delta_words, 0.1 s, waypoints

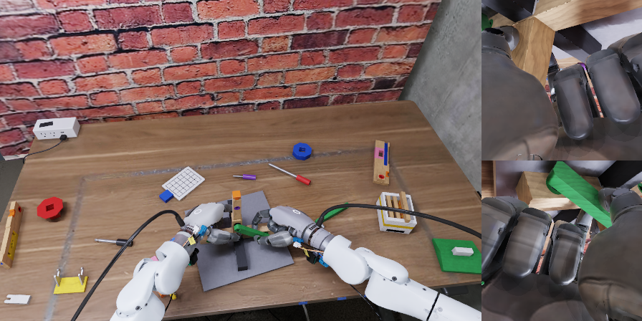R 38 823 436, -66 75 -5, 5 -2 -100, 9, tips -51 -156 226, -50 -172 227, -26 -147 132, -5 -150 127, 11 -158 120. L -8 820 453, 49 86 9, -16 -1 99, 24, tips -72 151 216, -71 184 216, -34 149 119, -14 153 120, 4 157 115. Camera 873, 0 76 65, 100 0 0

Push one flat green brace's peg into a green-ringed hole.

R left 1 up 1 away 6 tipaway 1 tipleft 1 close 9r500500500 L left 2 down 2 tipnear 1 close 24m500500500l500500500
